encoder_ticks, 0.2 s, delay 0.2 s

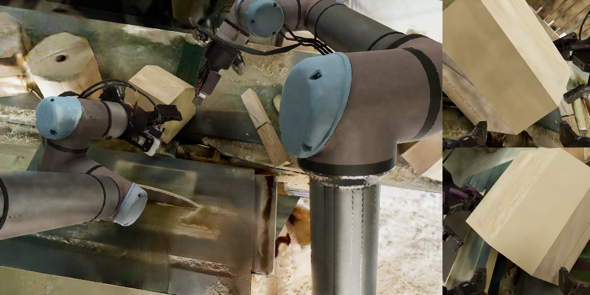R joints 94 -44 67 -84 -55 94, 626 -16 75, -44 54 -72, 86 1 -51, 87. L joints 56 -63 127 -197 -105 132, 543 57 82, 40 -58 -71, -1 -78 63, 88. Camera 77 -4 760, 49 -9 -87, -10 -99 5
3121,1550,2808,1088,1424,3122,87,2680,1327,3493,-193,859,3555,88

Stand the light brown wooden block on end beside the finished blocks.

3130,1552,2826,1063,1428,3132,88,2680,1350,3481,-203,857,3557,87
